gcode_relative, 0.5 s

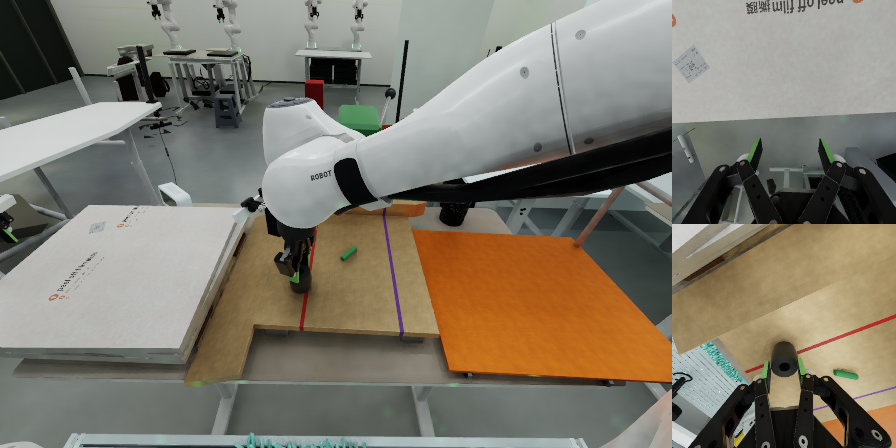R 353 68 114, 0 0 -100, 93 -36 0, 47. L 391 754 103, 0 -10 -99, -100 4 0, 82. Camera -72 8 576, 79 -3 -62, -1 -100 3

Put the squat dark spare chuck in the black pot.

T1 G91 G1 X8.3 Y-57.6 Z62.4 A-0.1 B0.2 C5.1 S6.0
